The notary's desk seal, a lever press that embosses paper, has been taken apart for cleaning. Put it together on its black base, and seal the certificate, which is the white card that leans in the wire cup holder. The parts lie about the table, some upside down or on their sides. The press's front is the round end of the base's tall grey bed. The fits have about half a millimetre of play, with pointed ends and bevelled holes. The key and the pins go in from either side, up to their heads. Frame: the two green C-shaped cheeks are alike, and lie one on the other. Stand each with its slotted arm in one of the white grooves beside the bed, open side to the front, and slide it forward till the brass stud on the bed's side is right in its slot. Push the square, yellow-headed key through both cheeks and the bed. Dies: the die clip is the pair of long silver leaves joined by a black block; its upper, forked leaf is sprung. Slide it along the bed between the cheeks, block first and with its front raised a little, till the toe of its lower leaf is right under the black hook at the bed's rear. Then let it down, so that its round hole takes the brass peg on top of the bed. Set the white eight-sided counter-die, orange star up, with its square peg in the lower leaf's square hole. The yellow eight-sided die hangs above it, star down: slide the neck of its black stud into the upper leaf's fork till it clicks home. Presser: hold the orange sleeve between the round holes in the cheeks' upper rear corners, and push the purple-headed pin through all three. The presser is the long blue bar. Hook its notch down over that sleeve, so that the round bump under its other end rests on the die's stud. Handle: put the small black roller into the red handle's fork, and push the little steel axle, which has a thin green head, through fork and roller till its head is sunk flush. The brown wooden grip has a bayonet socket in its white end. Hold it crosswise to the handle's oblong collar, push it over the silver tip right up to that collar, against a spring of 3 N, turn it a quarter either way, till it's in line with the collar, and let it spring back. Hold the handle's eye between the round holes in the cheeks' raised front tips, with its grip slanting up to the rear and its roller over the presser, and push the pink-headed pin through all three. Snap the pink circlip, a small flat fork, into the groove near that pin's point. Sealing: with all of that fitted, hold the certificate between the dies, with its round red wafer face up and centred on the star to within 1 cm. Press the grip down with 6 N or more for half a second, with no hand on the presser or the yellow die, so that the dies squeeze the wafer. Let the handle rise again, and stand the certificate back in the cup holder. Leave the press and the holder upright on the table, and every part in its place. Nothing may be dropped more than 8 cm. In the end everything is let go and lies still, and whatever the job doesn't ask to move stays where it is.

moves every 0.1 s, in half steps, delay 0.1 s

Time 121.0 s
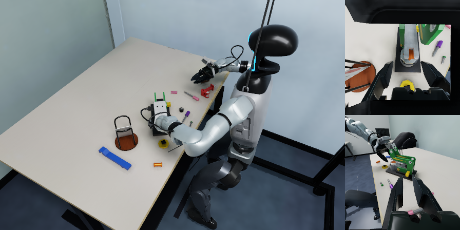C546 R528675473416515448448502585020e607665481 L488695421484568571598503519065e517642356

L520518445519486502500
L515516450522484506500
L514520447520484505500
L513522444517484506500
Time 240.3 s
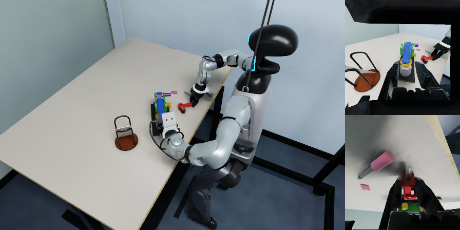C546 R527707468476597494524500403024e572651488 L491678414469517594595500531036e530641345

R504504500501500498477
R504504500
R504504500
R503504499
R503504499
R503504499
R504504500
R503504499
R504504500
R504492500
R504480500
R506466492493502497490
R504456482488504497490
R506464463474508494490
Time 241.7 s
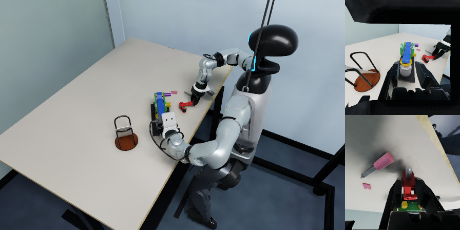C546 R528705467478597493523499403024e572650489 L491678414469517594595500531036e530641345

R509474449464512492490
R510480443459516489490
R510478441457518488490
R510476443457518488490
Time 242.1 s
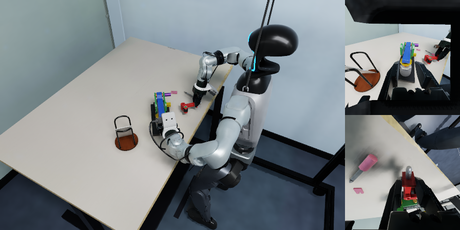C546 R531702460483596477516480403024e572649489 L491678414469517594595500531036e530641345

R506472445454518489490
R501468447454520489490
R497462450454520489490
R496458452456520490490
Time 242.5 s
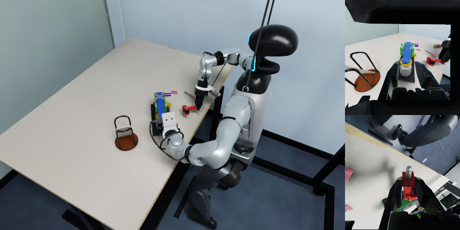C546 R532699452487589456504457410024e574650489 L491678414469517594595500531036e530641345

R496456454456520490490
R494454457454522489490
R489450462454522489490
R486448469455522487490
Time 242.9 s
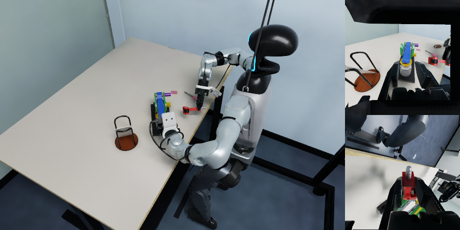C546 R533694445486578438490437423024e575650489 L491678414469517594595500531036e530641345

R482444472457522488490
R483444476455522487490
R483442479454522489490
R483442481454522489490
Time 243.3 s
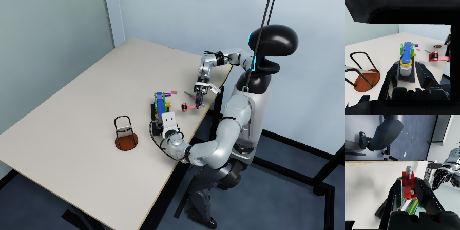C546 R531687441484565426478424439024e575650489 L491678414469517594595500531036e530641345

R482442482455522487490
R479442488455522487490
R476440495455522487490
R474440503456522490490
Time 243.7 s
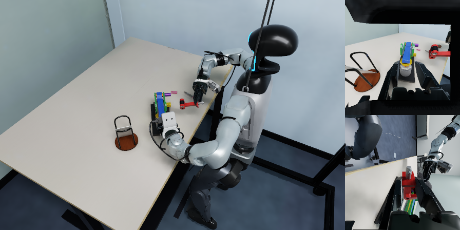C546 R528679438477545414464414465024e577651490 L491678414469517594595500531036e530641345

R472440509454522489490
R471440515455524487490
R473440516455522487490
R472440518456522490490
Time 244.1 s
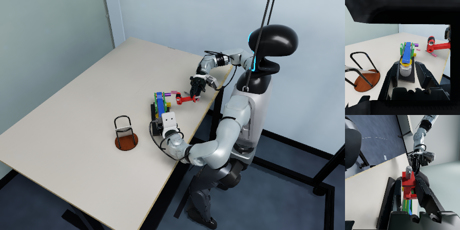C546 R524672439468526409454412491024e578651490 L491678414469517594595500531036e530641345

R470442521456524490490
R469442527456524490490
R470444535454524489490
R470446539454522489490
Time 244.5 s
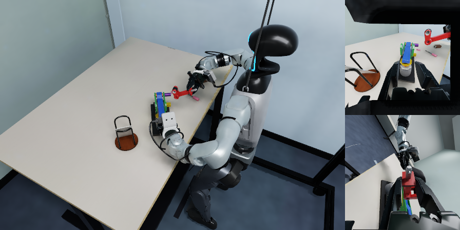C546 R520665442457508410448416517024e579652490 L491678414469517594595500531036e530641345

R471448546456522490490
R472450549456522490490
R473454552456522490490
R474458554456522490490
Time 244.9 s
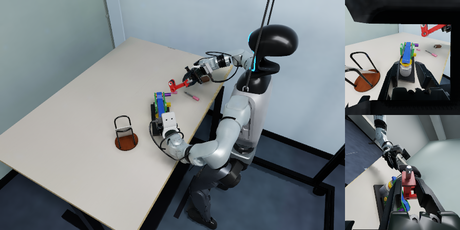C546 R516659449446491416445428543024e580653490 L491678414469517594595500531036e530641345

R476460560458522491490
R478464565458522491490
R478466569458524491490
R478468569457524493490
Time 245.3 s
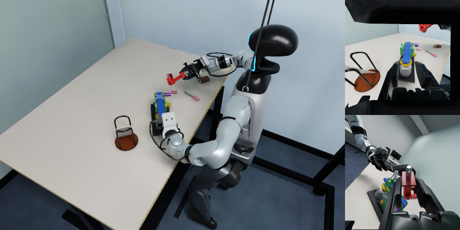C546 R512655457435477427447445565024e581654490 L491678414469517594595500531036e530641345

R479468572457522493490
R493474561468516498490
R506480552478512500490
R510486531490506502490 L508480521504496511494
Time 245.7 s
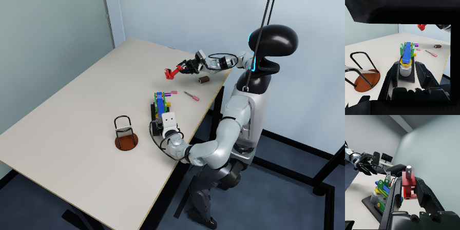C546 R510653466427468440452463579024e583655490 L491678414469517594595500531036e530641345

R507482519496504505490 L512462544506492520494
R501482507497502505490 L514464540507496519500
R501482507497502505490 L517466548507496523500
R501482507497502505490 L518466555509492527500
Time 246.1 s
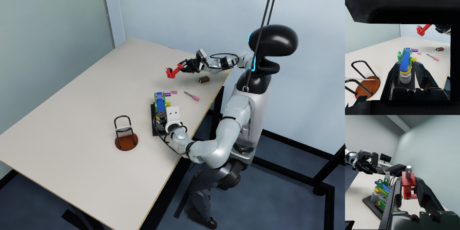C546 R511653468425467443452466581024e584655490 L493673420464512593593507535031e529641346

R501482507497502505490 L521468554508494526500
R500486504 L523476558507492528500
R501490503 L523476564508490530500
R499494502 L523482555508492526500
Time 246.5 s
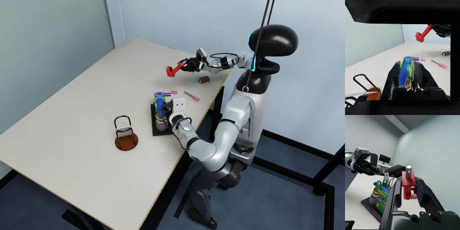C546 R511652469425465444454467582024e584655490 L495667430459499591589519541031e528648347

L523486555505492527500
L524486562505490531500
L522486552506494525500
L522492552504492529500
